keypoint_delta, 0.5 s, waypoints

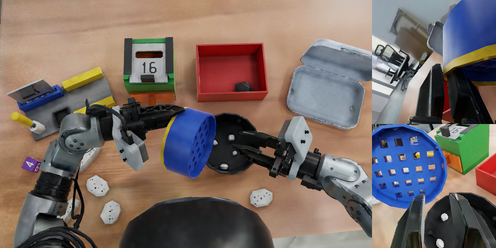R 100 558 111, -88 26 41, 48 35 80, 23. L -12 521 153, 98 6 20, 6 84 -54, 6. Camera 689, 0 97 25, 100 0 0

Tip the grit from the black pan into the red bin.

R501508503513526523530525522 L501474487491539489502544471
